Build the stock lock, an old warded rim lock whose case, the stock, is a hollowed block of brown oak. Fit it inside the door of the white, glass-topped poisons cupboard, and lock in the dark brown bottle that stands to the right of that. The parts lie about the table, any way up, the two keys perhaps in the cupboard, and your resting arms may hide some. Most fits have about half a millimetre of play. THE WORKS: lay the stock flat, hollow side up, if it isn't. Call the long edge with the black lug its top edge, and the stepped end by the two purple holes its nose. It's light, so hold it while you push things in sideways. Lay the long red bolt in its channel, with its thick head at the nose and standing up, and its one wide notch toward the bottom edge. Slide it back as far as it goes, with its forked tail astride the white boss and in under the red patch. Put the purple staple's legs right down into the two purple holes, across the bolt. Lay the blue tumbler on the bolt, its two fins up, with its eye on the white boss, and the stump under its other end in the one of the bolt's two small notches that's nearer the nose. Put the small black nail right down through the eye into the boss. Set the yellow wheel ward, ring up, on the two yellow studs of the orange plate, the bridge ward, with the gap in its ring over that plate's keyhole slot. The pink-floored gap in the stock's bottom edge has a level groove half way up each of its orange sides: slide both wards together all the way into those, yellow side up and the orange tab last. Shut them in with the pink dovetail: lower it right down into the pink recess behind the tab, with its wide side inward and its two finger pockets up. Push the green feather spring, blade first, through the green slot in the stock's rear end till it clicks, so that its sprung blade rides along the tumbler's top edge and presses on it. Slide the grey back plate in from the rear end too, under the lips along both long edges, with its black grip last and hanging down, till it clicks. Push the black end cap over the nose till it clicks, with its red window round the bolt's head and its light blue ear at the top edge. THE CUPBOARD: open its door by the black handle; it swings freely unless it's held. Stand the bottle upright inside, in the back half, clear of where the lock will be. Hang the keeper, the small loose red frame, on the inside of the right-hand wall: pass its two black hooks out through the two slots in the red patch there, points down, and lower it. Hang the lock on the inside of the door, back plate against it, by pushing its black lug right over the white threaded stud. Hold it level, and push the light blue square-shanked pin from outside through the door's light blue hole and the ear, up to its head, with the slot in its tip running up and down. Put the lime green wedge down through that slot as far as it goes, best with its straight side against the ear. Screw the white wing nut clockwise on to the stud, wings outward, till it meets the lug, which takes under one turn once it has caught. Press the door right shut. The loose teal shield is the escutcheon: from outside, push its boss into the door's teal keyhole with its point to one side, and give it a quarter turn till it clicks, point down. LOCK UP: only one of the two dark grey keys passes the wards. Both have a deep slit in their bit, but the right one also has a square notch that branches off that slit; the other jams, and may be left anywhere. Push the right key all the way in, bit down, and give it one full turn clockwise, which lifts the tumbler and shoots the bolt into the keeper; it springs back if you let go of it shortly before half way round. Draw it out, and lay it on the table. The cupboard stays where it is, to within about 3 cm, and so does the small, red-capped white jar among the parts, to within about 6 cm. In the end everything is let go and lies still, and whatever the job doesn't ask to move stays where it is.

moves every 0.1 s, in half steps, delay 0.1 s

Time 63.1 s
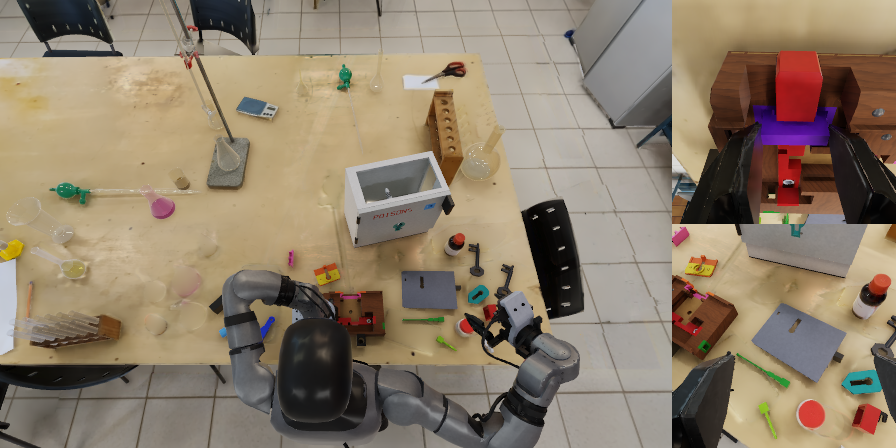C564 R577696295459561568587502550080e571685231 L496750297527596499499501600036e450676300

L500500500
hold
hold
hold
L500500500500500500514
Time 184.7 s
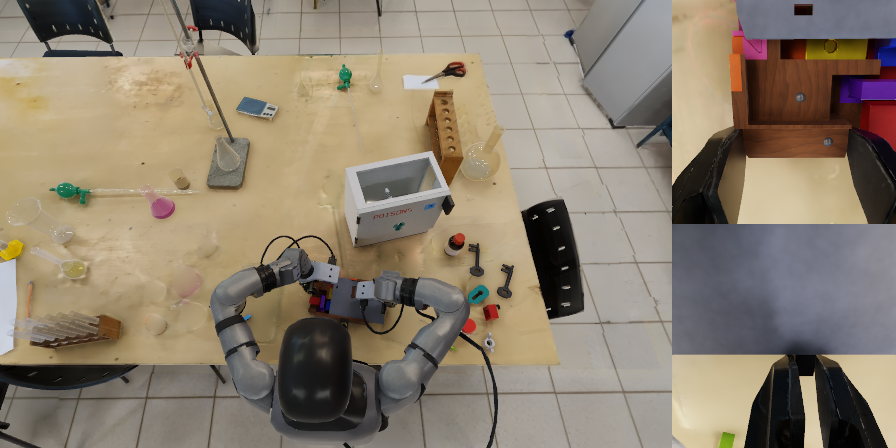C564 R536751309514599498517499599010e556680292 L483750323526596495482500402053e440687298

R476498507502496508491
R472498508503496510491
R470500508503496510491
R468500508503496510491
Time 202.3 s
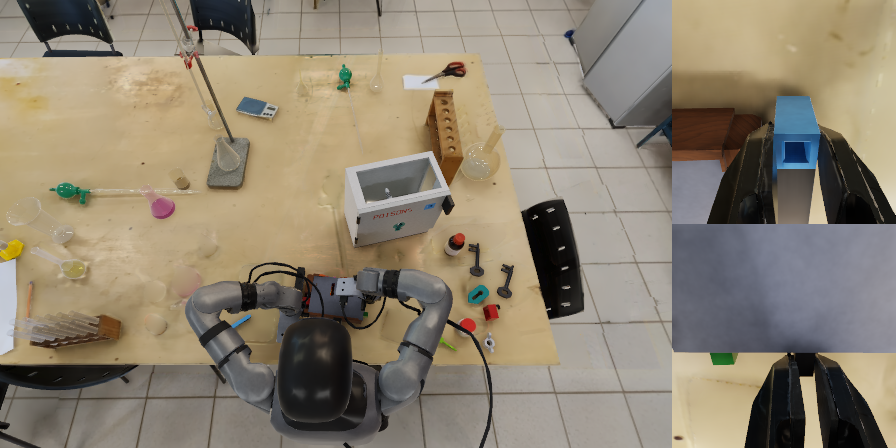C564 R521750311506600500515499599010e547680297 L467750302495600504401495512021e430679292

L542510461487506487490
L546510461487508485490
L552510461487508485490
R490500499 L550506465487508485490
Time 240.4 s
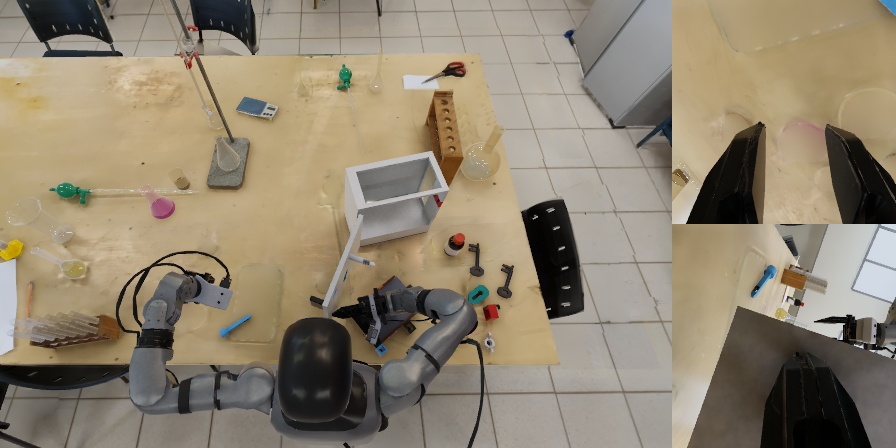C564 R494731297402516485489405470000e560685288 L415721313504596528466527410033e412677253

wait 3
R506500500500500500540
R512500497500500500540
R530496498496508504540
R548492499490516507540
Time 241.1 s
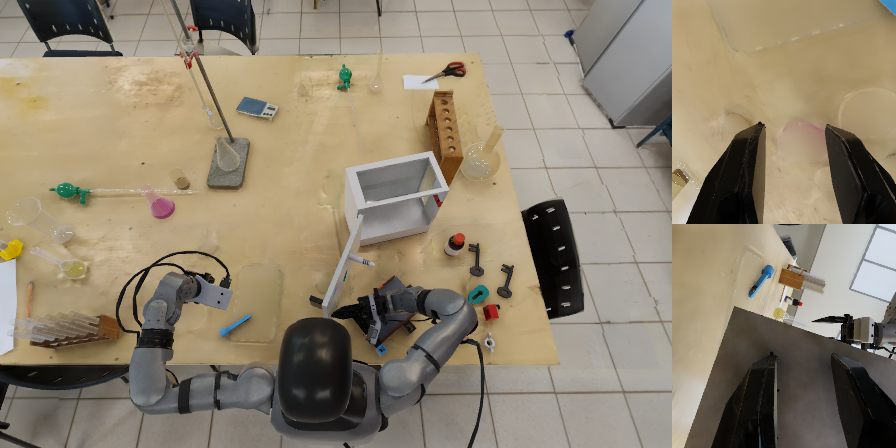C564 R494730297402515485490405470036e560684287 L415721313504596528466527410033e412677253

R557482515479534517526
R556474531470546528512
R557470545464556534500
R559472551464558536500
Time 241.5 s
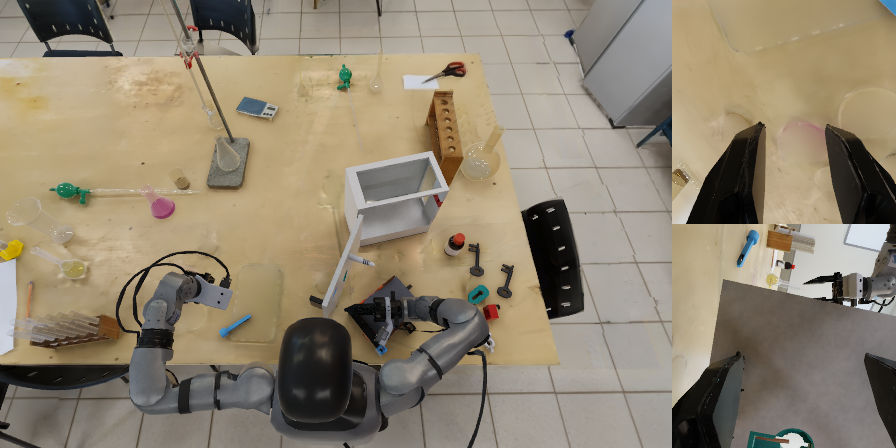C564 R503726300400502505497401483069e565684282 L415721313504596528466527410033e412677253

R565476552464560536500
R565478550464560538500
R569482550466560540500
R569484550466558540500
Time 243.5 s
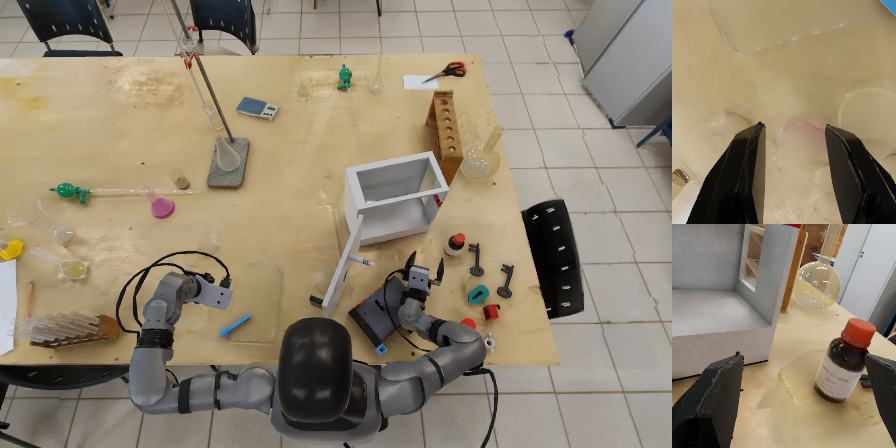C564 R564732339541503591590480461069e567700274 L415721313504596528466527410033e412677253

R588550525489550543500
R577542521490544537500
R553524511493528520500
R532512506497516510500
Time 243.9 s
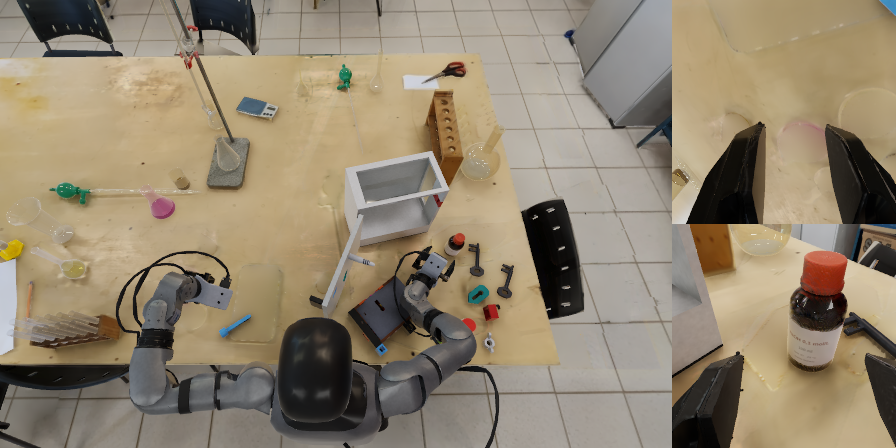C564 R577742344561525575578499438069e564703276 L415721313504596528466527410033e412677253

R520498503500506500500
R512494503
R508492502
R508492502
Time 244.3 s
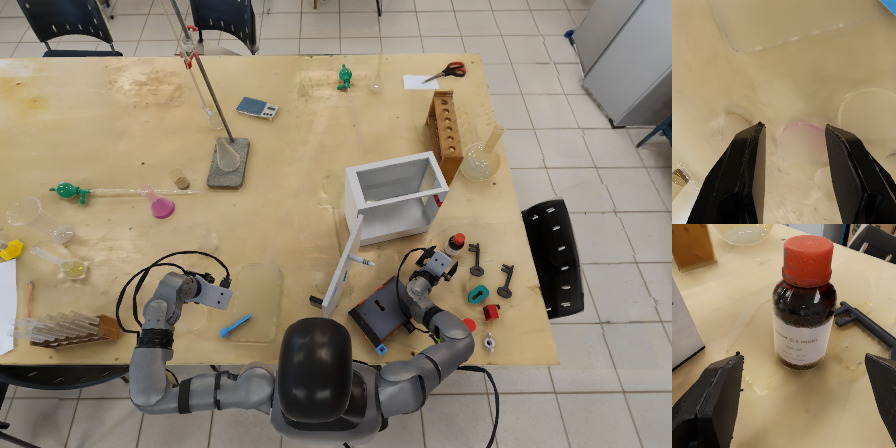C564 R579744344563528572575500434069e563704277 L415721313504596528466527410033e412677253

R506492502
R506492502
R504494502
R504496502
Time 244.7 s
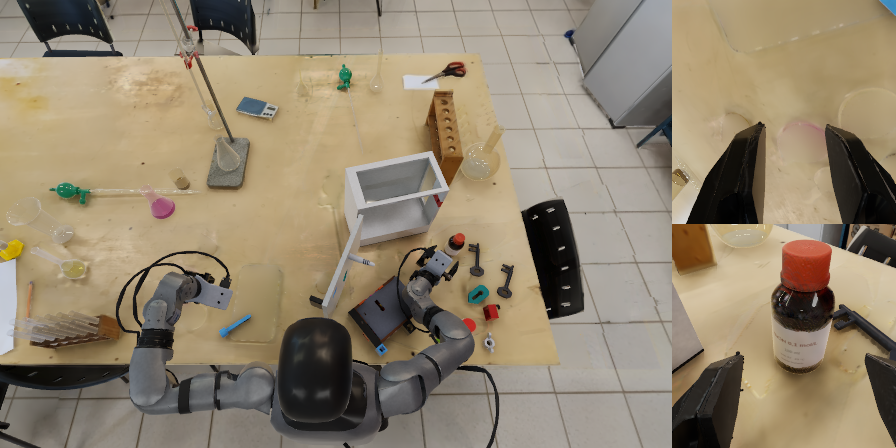C564 R580743344564527572575500434069e563704277 L415721313504596528466527410033e412677253

R502496500
hold
hold
hold
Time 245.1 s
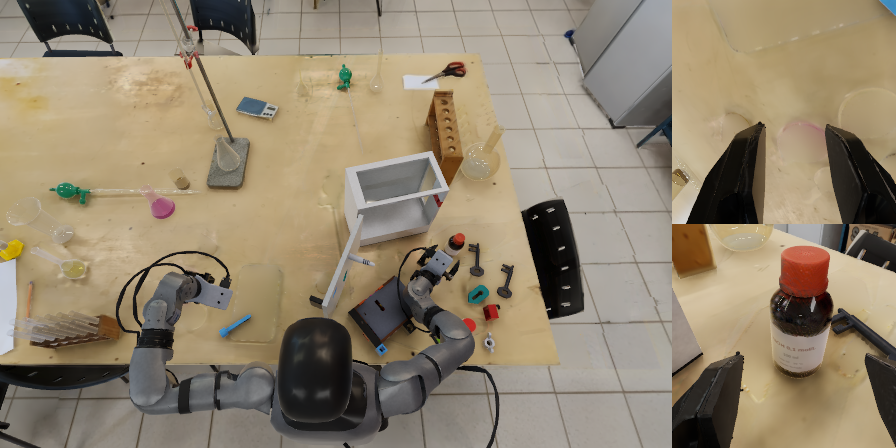C564 R580743344564526572575499434069e563704277 L415721313504596528466527410033e412677253

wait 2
R511504509
R521506519
R530510526
R528514526
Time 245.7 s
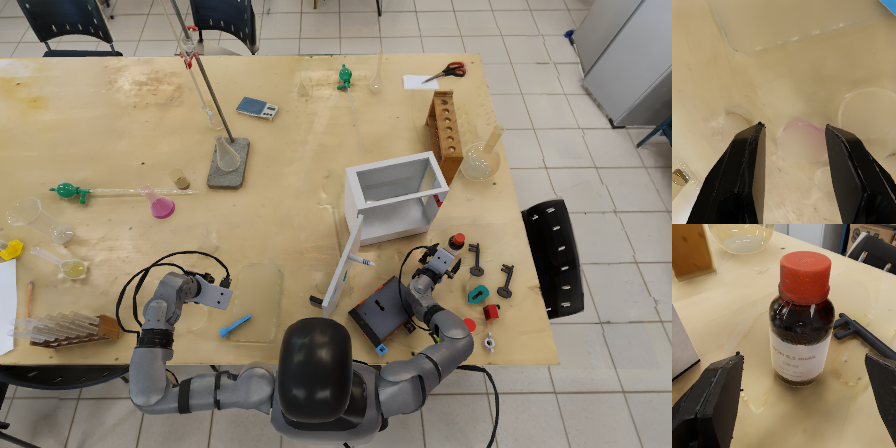C564 R582743346564526573575500434069e563704278 L415721313504596528466527410033e412677253

R530514526
R532514526
R530512524
R527512520e475522510
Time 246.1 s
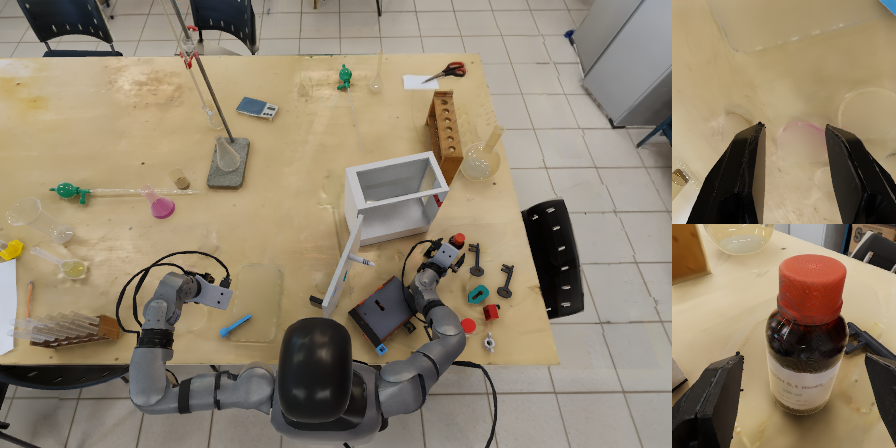C564 R586745351563526573576500435069e559707280 L415721313504596528466527410033e412677253

R521508513e480520505
R513508509
R510504503
R502508500
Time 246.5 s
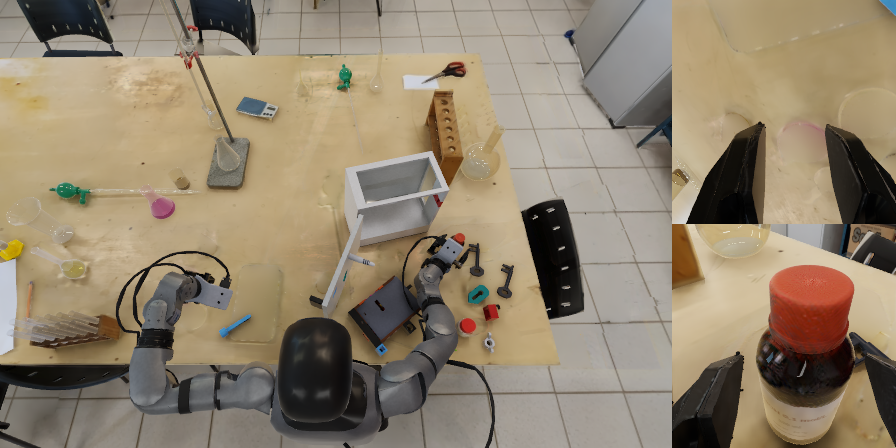C564 R589746354564526572575500434069e556709281 L415721313504596528466527410033e412677253

hold
R496504500
R496504500
R498504500
hold
R498504500
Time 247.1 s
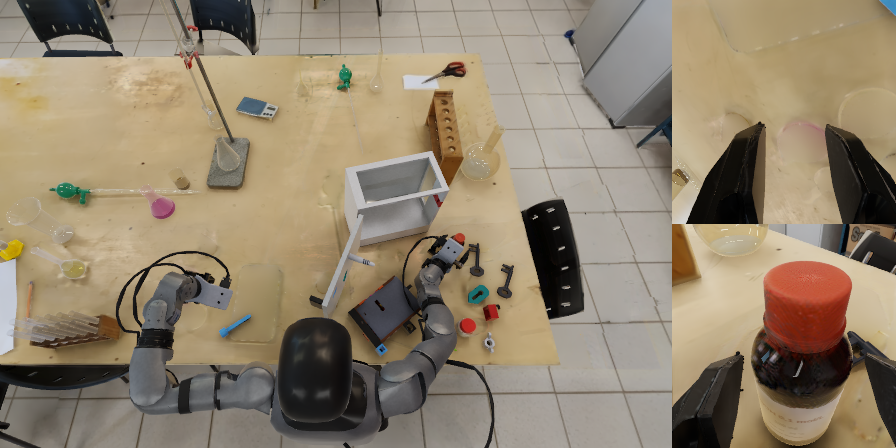C564 R590746354564526572575500434069e556709281 L415721313504596528466527410033e412677253

hold
hold
R498502500500502500468
R500502500500502500468
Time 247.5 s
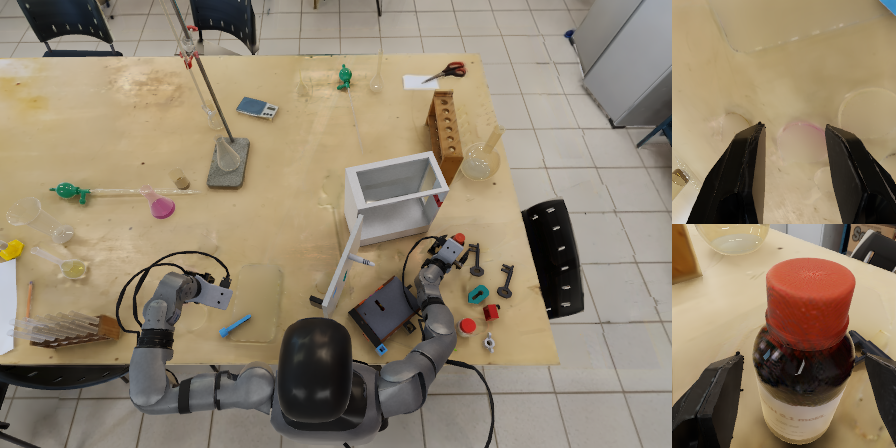C564 R589746354564526572575500434063e556709281 L415721313504596528466527410033e412677253

R502500500500502500481
R502498500500500500492
R502498500500500500492
R502496500500500500492
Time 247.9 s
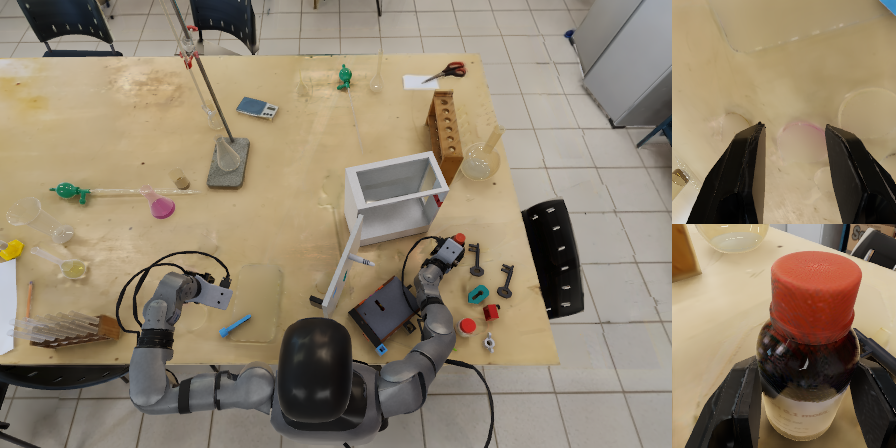C564 R589747354564527572575500434046e556710282 L415721313504596528466527410033e412677253

hold
hold
hold
hold
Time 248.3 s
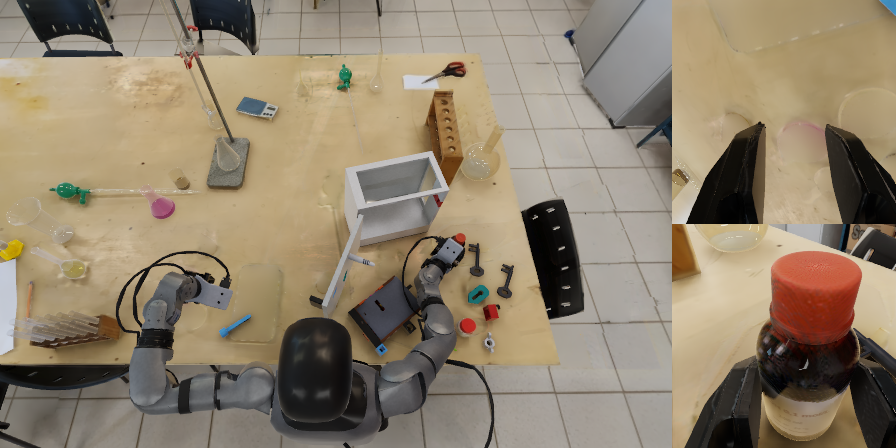C564 R589747354564527572575499434046e556709282 L415721313504596528466527410033e412677253

R500492500
R500488500
R500468500
R498450502
R450452505500482502490
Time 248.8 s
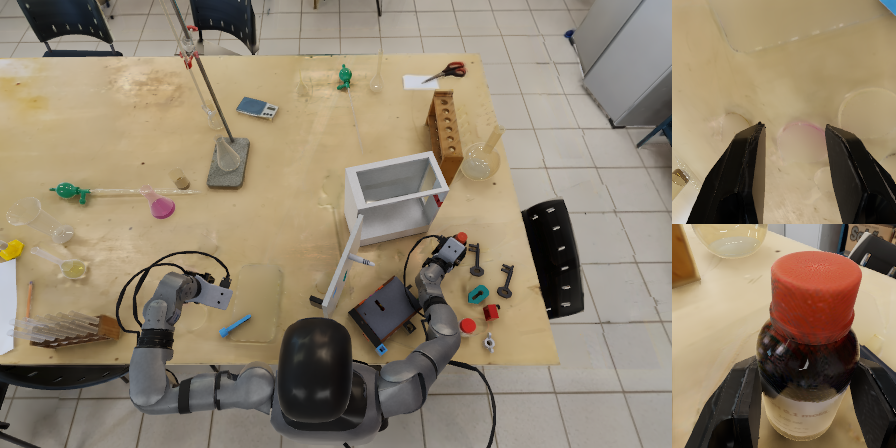C564 R591743353565527571574499433046e558707281 L415721313504596528466527410033e412677253

R400462510500464502490
R362472510500448502490
R356474505500446502490
R364466498502446502490
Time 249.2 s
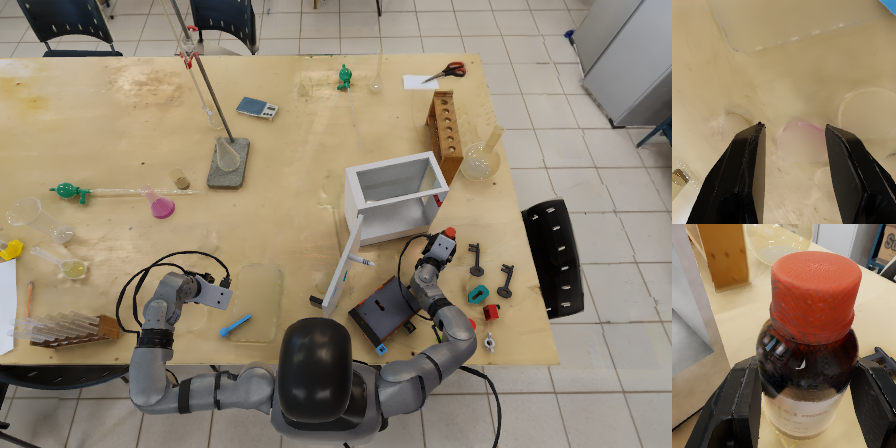C564 R576736354550527582586498449046e564701277 L415721313504596528466527410033e412677253

R358466497502446502490e511488487
R356464497502446502490e506490494
R358456499504448502490
R362458498506448502490
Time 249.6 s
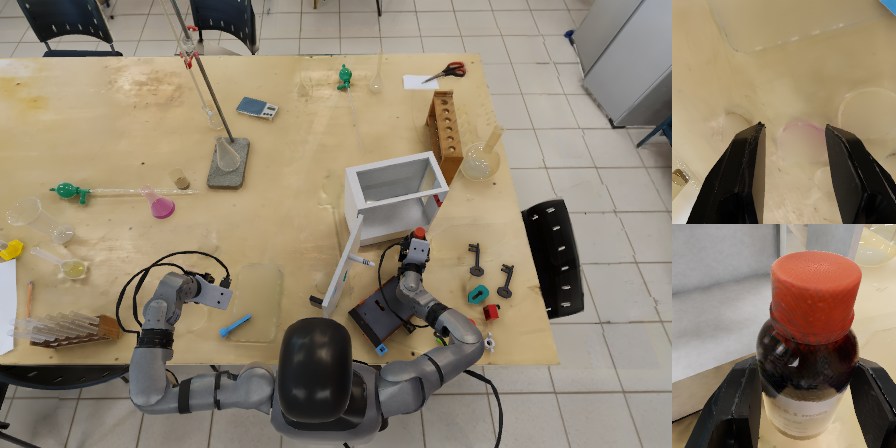C564 R553732353522529593597498477046e567698276 L415721313504596528466527410033e412677253

R358462501506448502490
R394486500504462502490
R424502501502474502490
R464504500502486502490
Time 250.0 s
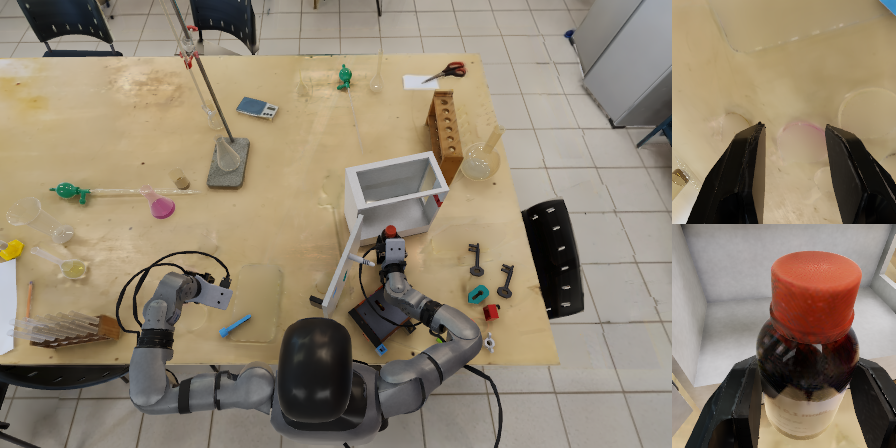C564 R534729352498528596600498503046e566697278 L415721313504596528466527410033e412677253

R482496503504494502490
R490490505
R492490504
R490490503
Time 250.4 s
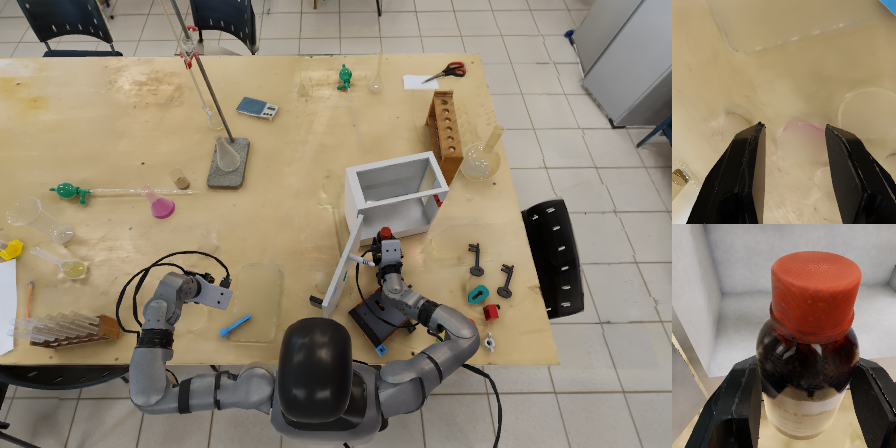C564 R531730352495529596600498506046e565698279 L415721313504596528466527410033e412677253

R490488503
R492490502
R492492502
R496494500
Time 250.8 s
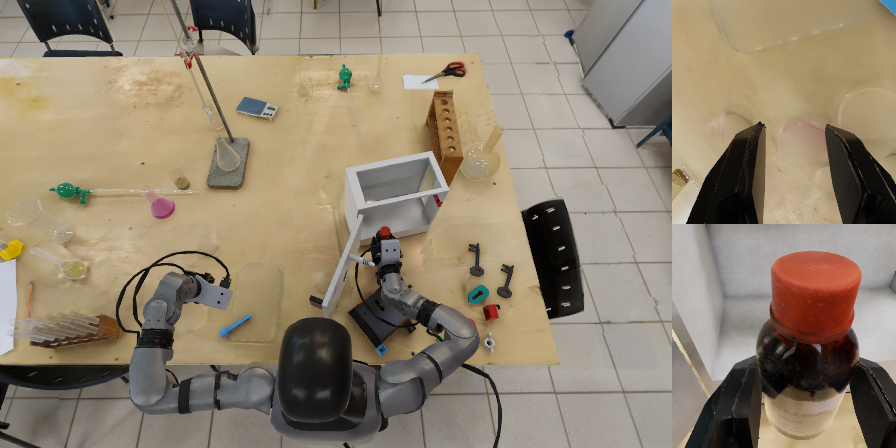C564 R531730353494527596600498506046e565698279 L415721313504596528466527410033e412677253

hold
hold
hold
hold
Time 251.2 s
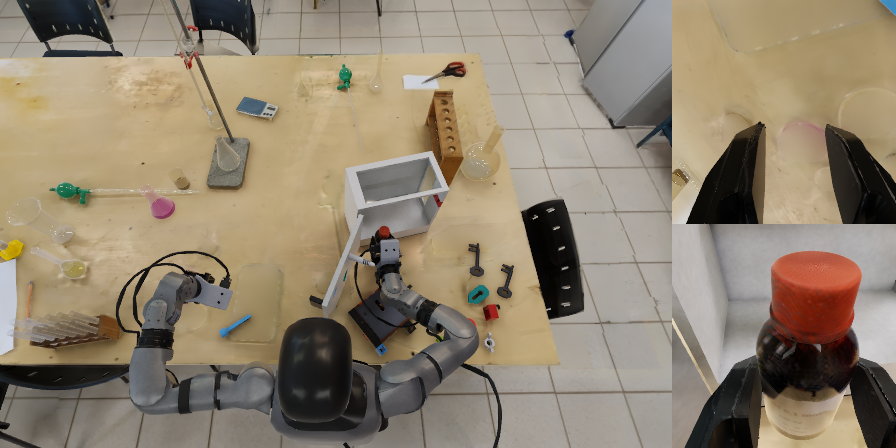C564 R530729353493527596600499507046e564699279 L415721313504596528466527410033e412677253

R499500524
R499500548
R500502568
R504504570
R506504570
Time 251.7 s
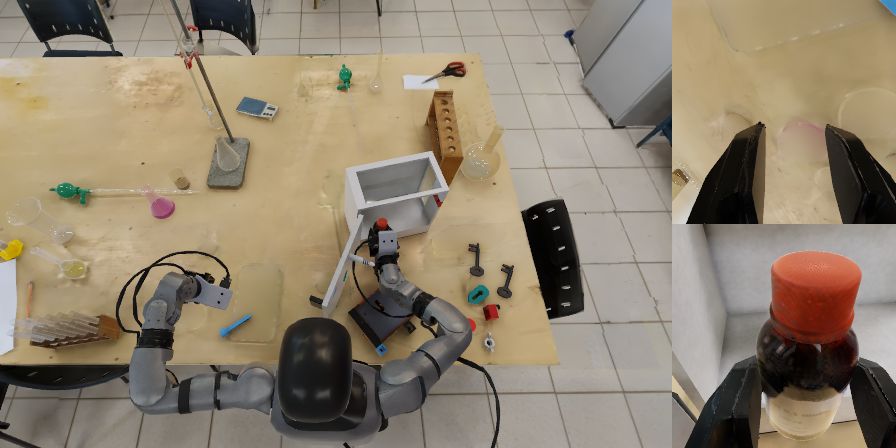C564 R529729360493526596600499508046e561700283 L415721313504596528466527410033e412677253

R508504570
R504502572
R506502572
R506500572
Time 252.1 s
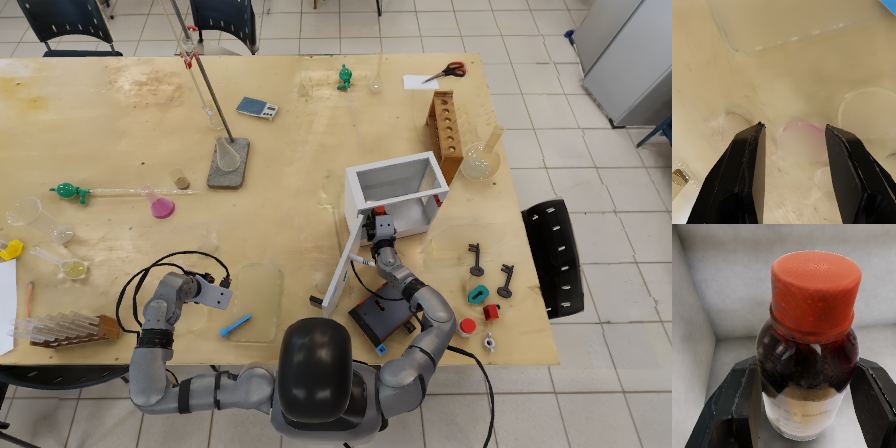C564 R528730372492527596600500508046e553701289 L415721313504596528466527410033e412677253

R506500570
R517500553
R512504533
R515504517
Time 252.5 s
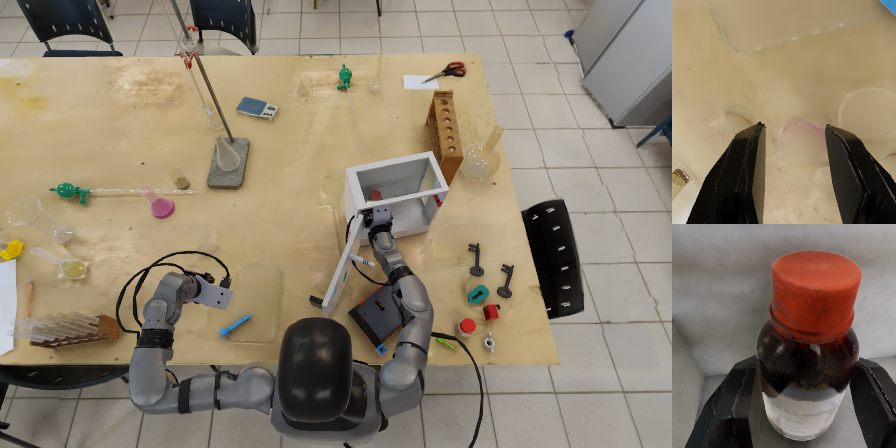C564 R527731382492527596600500508046e542702295 L415721313504596528466527410033e412677253

R509500510
R498498506
R496498504
R496500504
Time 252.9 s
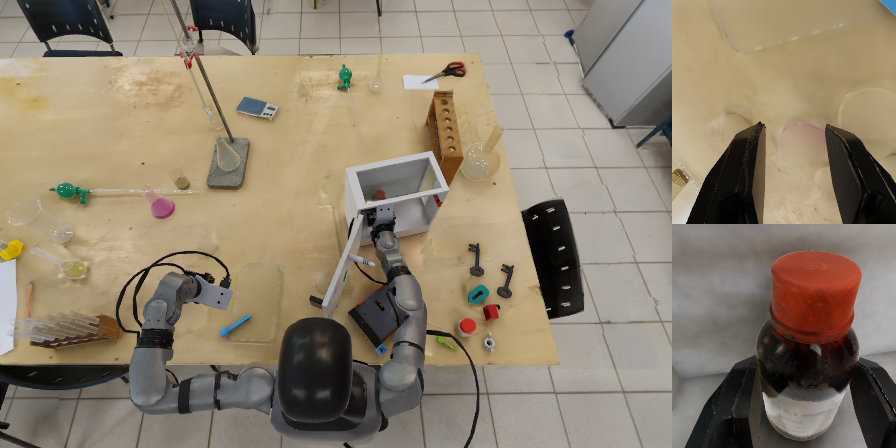C564 R529733383494527596600501506046e538703296 L415721313504596528466527410033e412677253

R494500504
R496502502
R496502500
R494502500
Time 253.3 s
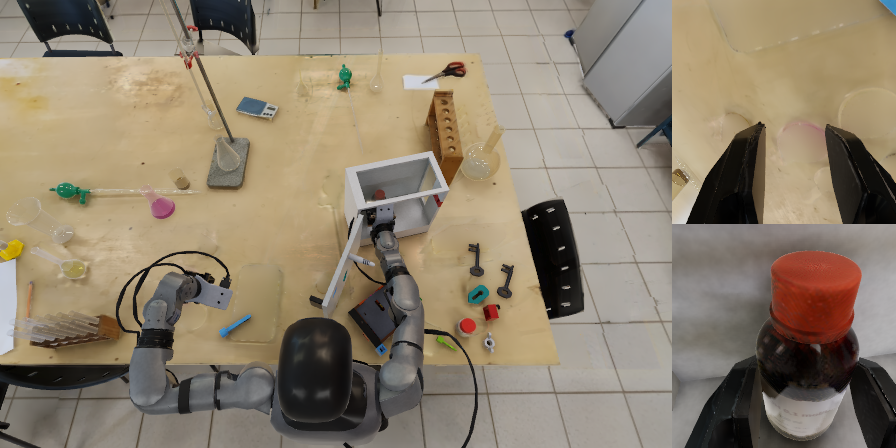C564 R529733384494526596600501506046e537703296 L415721313504596528466527410033e412677253

R496502500
R496502500
R494502500
hold
hold
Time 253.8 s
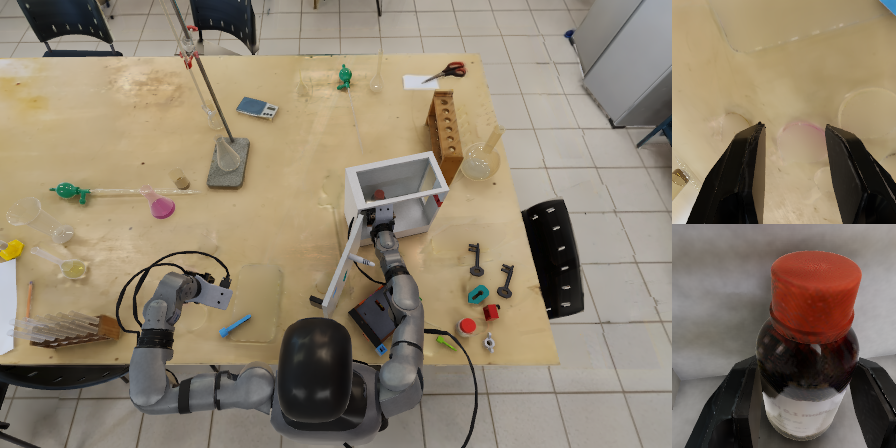C564 R529733384494526596600499506046e537703296 L415721313504596528466527410033e412677253

hold
hold
R500500500500500500534
R502498500500500500534
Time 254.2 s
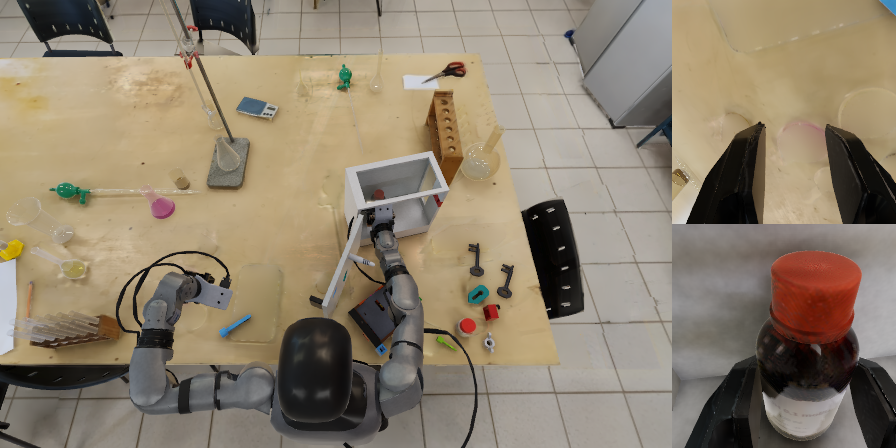C564 R529733384494527596600499507050e536703296 L415721313504596528466527410033e412677253

R502498500502500500524
R502498500502500500506
R504498500
R504500500
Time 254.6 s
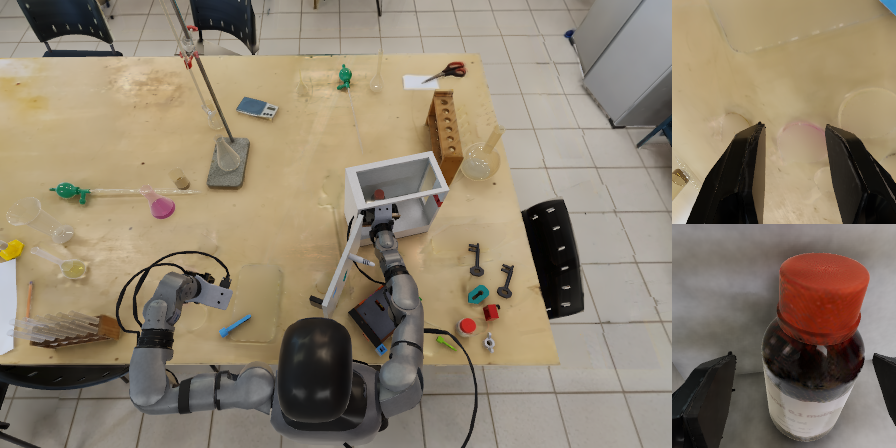C564 R528733384493526596600499507078e536703296 L415721313504596528466527410033e412677253

R506500500
R504500500
R504502500
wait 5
R500498492
R499496486
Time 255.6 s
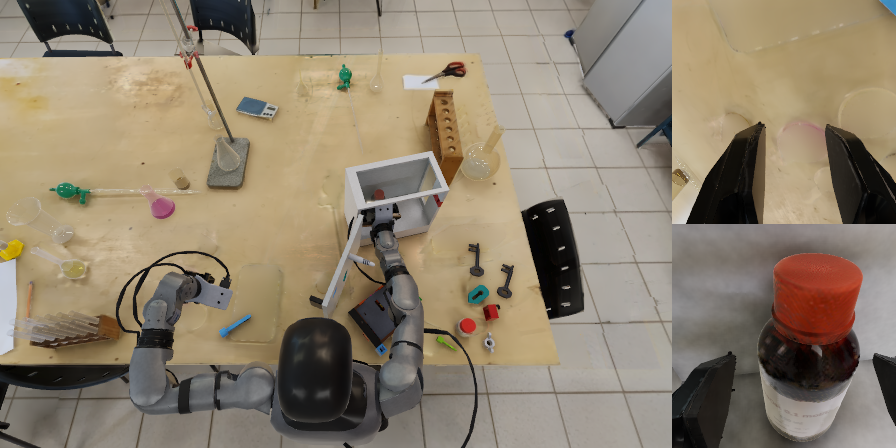C564 R529733384494526596600499506079e537703296 L415721313504596528466527410033e412677253

R497492480
R489494479
R493494478
R491492479
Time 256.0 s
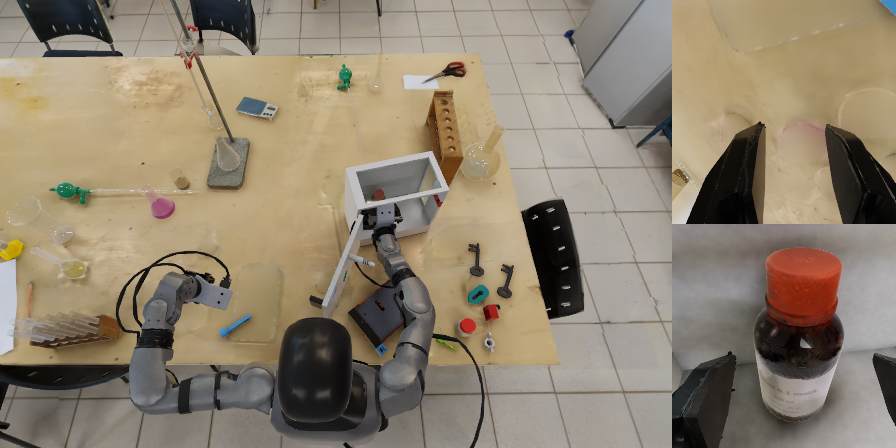C564 R530732381494526596600499506079e544702294 L415721313504596528466527410033e412677253

R493492480
R497490480
R497486458
R502478436
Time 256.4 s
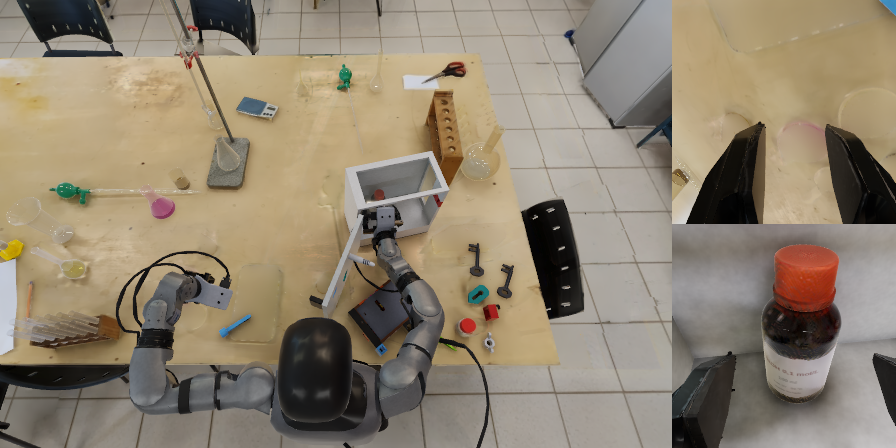C564 R530731377494526596600498506079e550702291 L415721313504596528466527410033e412677253

R491474420
R481470417500496506500
R485468419502496506500
R485466419502496506500
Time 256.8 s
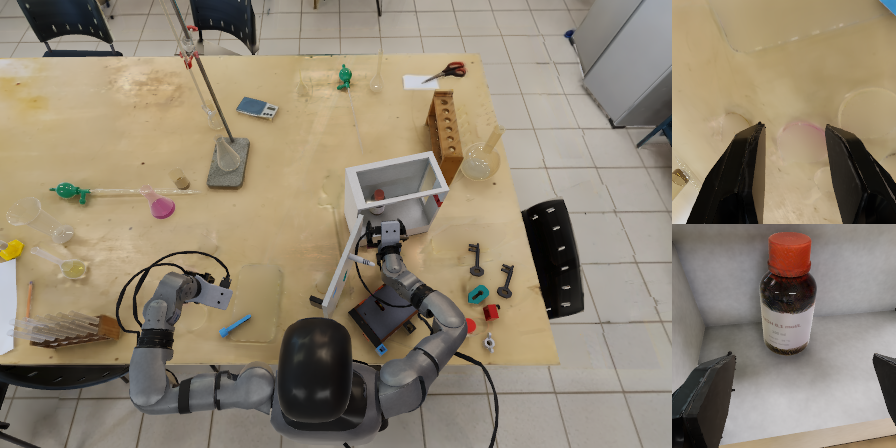C564 R532729363495528596600498506079e560698284 L415721313504596528466527410033e412677253

R491470448
R491478479
R494486498
R502488502
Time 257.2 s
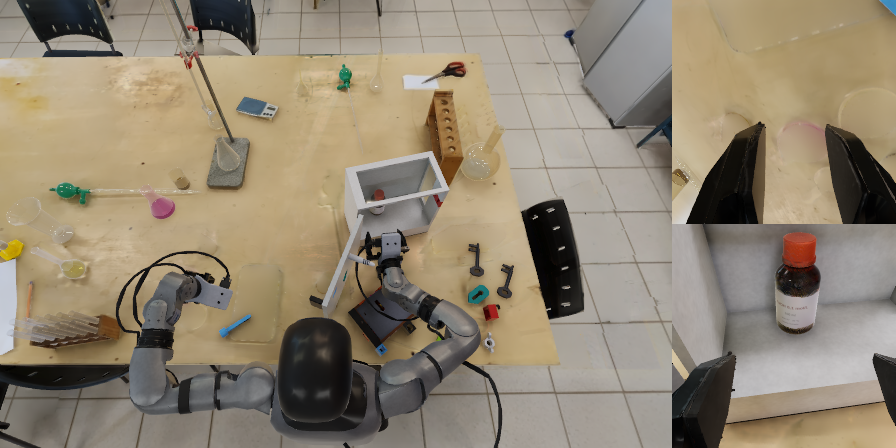C564 R530726355493528596600500507079e565696280 L415721313504596528466527410033e412677253

R500488502
R500488502
R502490502
R502494500
hold
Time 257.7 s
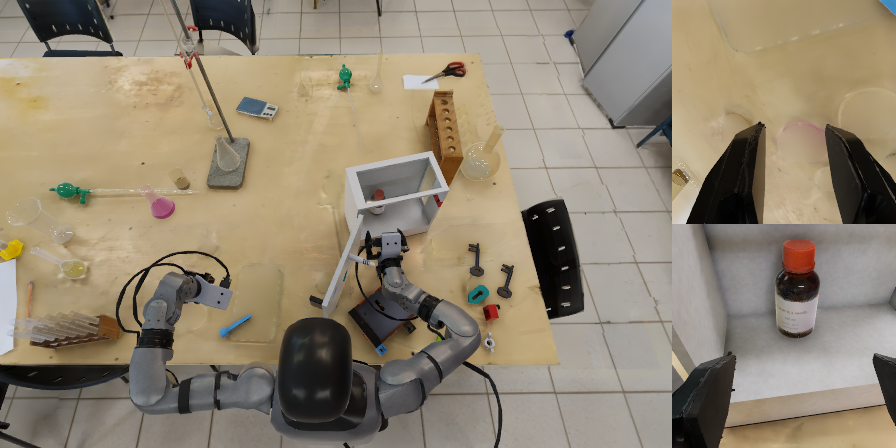C564 R530725355493527596600500507079e565696280 L415721313504596528466527410033e412677253

hold
hold
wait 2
R533510482493484480475
R568520464486468461475
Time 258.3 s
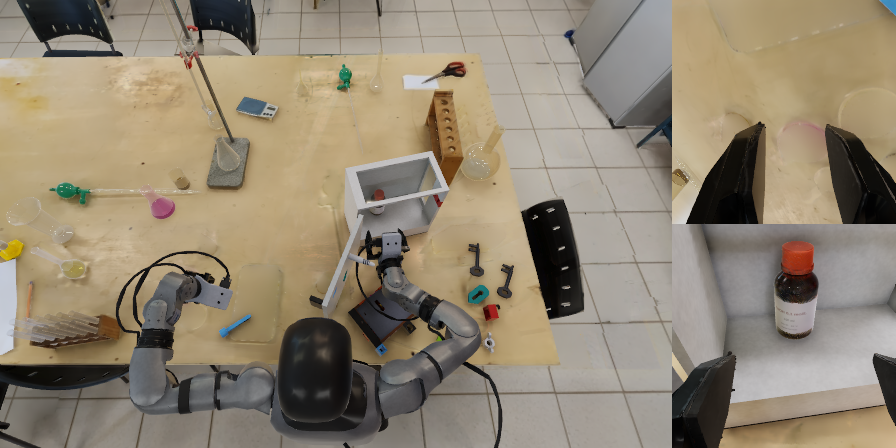C564 R531724355493527596600499508074e566694278 L415721313504596528466527410033e412677253

R587530447475456447485
R578538439469452448500
R586538437465456448500
R592536436465458448500
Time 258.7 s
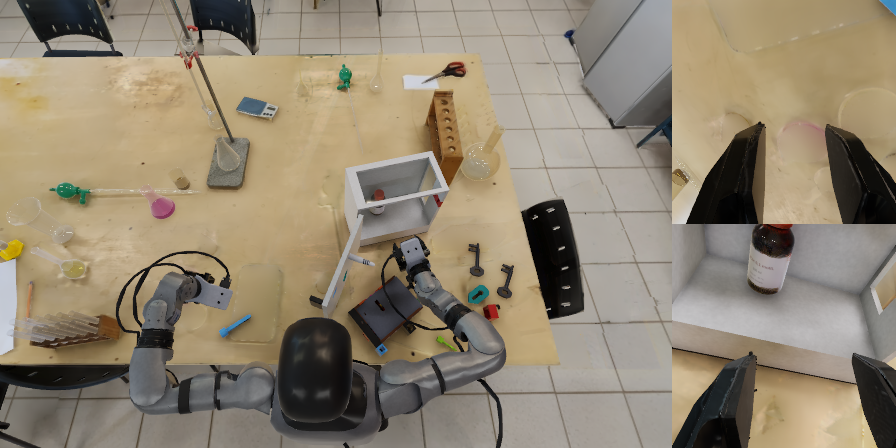C564 R547726347481541589590472533054e572683269 L415721313504596528466527410033e412677253

R596538434461460446500
R598532436461460446500
R602528436461464446500
R606526433459466446500
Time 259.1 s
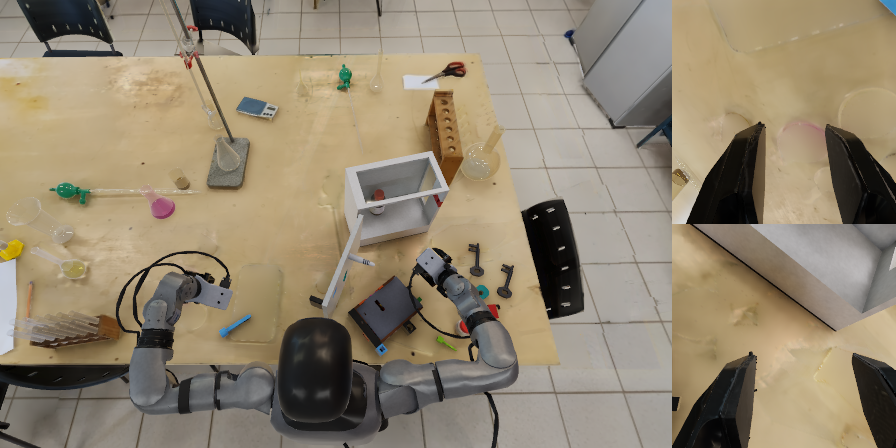C564 R561731336476565572566457561054e573676263 L415721313504596528466527410033e412677253

R606522431459468446500
R608520431457470447500
R608518429455472445500
R608516429455474445500
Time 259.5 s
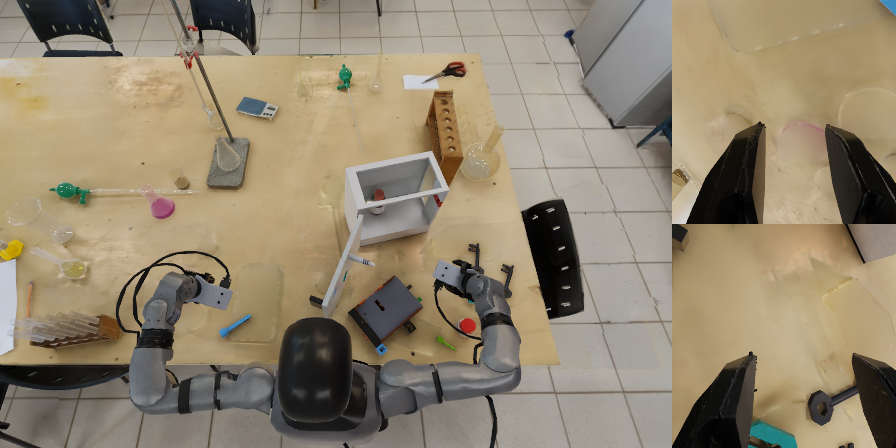C564 R577734325486586549536458583054e573674261 L415721313504596528466527410033e412677253

R604518426453474447500
R599522422449474449500
R591530412445474451500
R588534405443476453500
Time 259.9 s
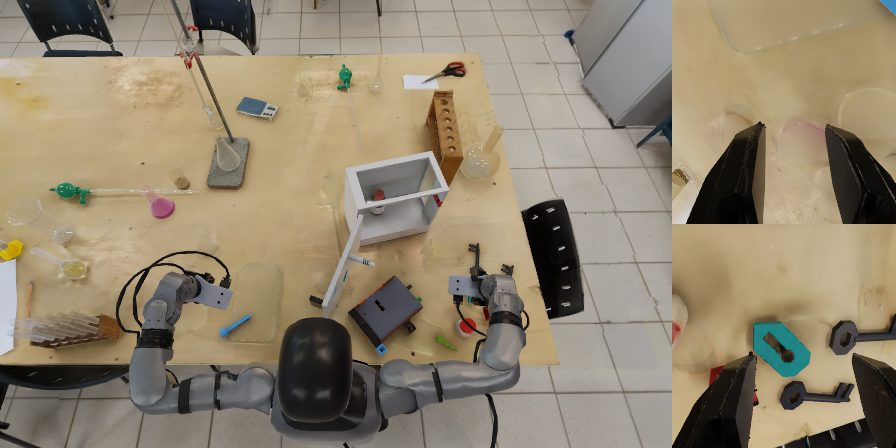C564 R593737314508597524508476597054e572674262 L415721313504596528466527410033e412677253

R568536424458484466500
R549536445471492480500
R530524466485500489500
R521514479492504494500
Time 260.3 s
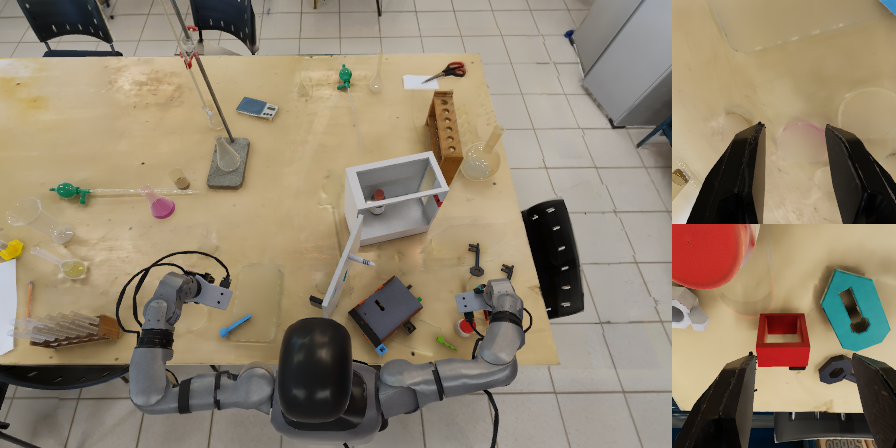C564 R601742304523597505493497600054e573676264 L415721313504596528466527410033e412677253

R517506483496506496500
R515506485496506496500
R513506485496506498500
R513504485496506498500
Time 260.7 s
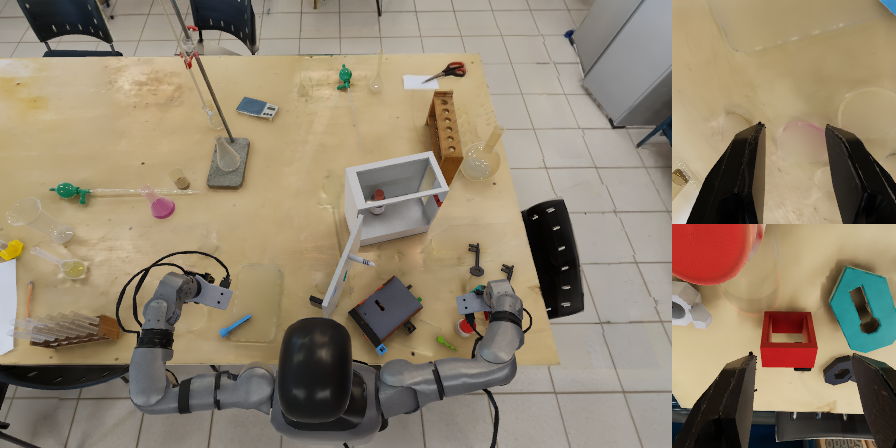C564 R602743303525597504492498600054e573677264 L415721313504596528466527410033e412677253

R511504485496506498500
R511504485496506498500
R509502489
R508502494
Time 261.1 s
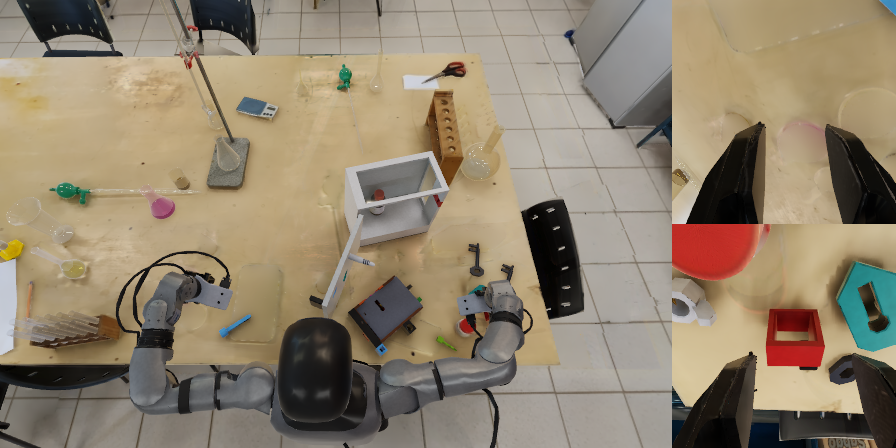C564 R603744302526597502493499600054e573677265 L415721313504596528466527410033e412677253

R502502496
hold
hold
hold
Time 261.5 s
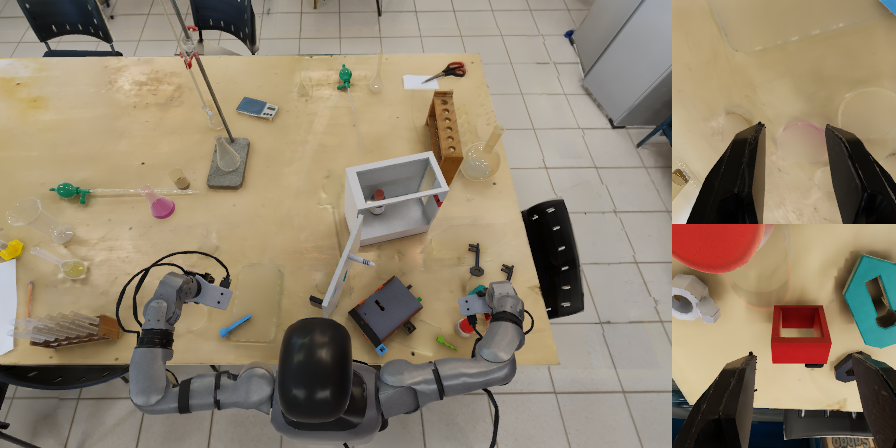C564 R604744301526597501495500600054e573678265 L415721313504596528466527410033e412677253

R504512500502498498500
R506526500
R510534501
R510534505
R514528503
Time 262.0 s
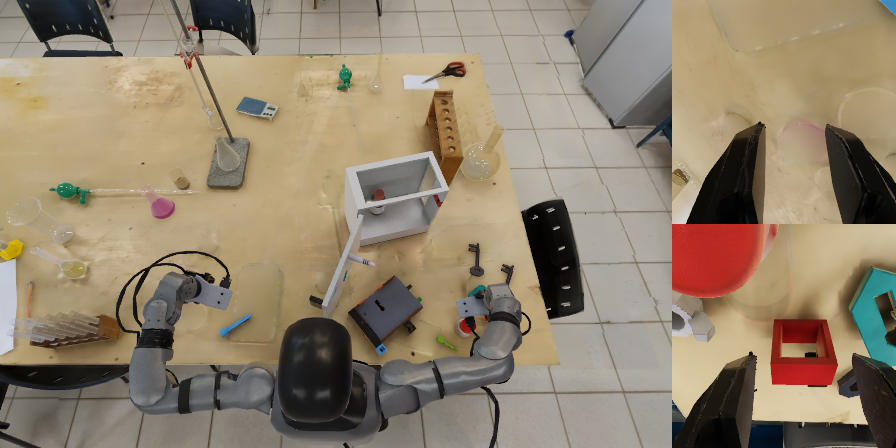C564 R604748301525597502494500600054e573680266 L415721313504596528466527410033e412677253

R516524501
R514518499
R512512499
R508504500
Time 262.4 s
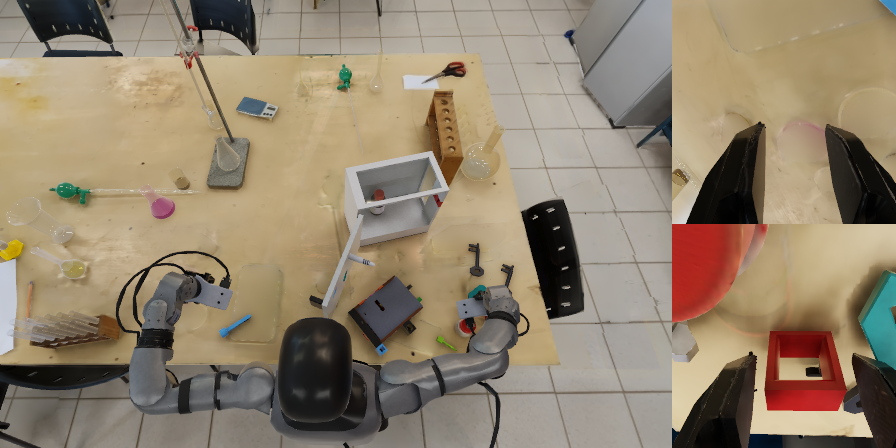C564 R606753302525597502494499600054e572683268 L415721313504596528466527410033e412677253

R506502500
R504500498
R504500498
hold
